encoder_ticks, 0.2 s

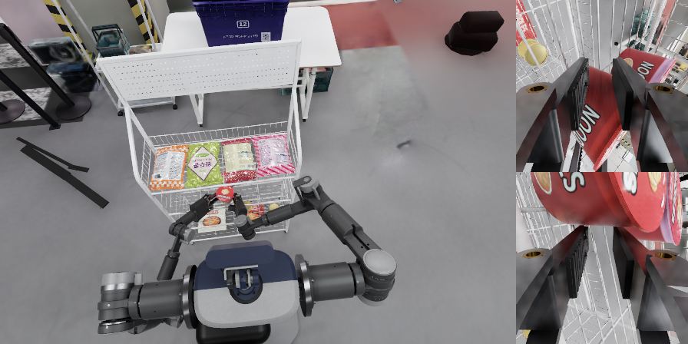R joints -27 108 -21 -73 11 76 32, 523 55 -227, 80 19 -57, 60 -19 77, 21. L joints 82 94 -64 -98 -9 54 -102, 535 159 -225, 67 -47 -58, 66 1 75, 20. Camera -104 -42 1163, 48 -3 -87, -10 -100 -2
1742,3272,1809,1215,2173,2918,2407,21,2975,3119,1315,930,1941,2657,888,20

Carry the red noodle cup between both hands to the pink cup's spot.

1749,3251,1845,1178,2163,2929,2378,20,2960,3099,1335,904,1929,2683,853,19
